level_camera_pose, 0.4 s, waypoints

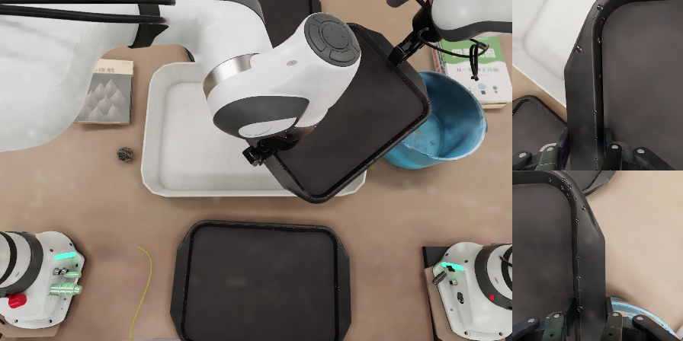R 333 661 465, -14 99 1, 77 10 63, 36. L 21 632 222, -17 99 -2, 77 14 62, 38. Camera 860, 0 96 28, 100 0 0
R583665366486599501577510563036 L505658306483599498577514562038

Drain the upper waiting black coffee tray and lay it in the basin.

R576668365500600500582500557000 L495668308500600499582501557000
